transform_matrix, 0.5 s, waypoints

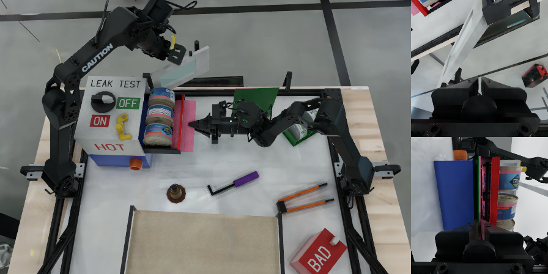R 177 54 121, 3 100 -1, 1 1 100, 3. L 365 141 248, 42 -21 -89, 44 90 0, 0. Camera -304 9 1034, 43 0 -90, -1 -100 -1
right matrix: -1.000 0.006 0.029 0.177 0.029 0.006 1.000 0.054 0.006 1.000 -0.006 0.121; gripper: 0.003
left matrix: -0.794 0.442 0.417 0.365 0.391 0.897 -0.207 0.141 -0.465 -0.002 -0.885 0.248; gripper: 0.000

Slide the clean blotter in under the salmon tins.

right matrix: -1.000 0.007 0.030 0.176 0.030 0.000 1.000 0.063 0.007 1.000 -0.001 0.121; gripper: 0.000
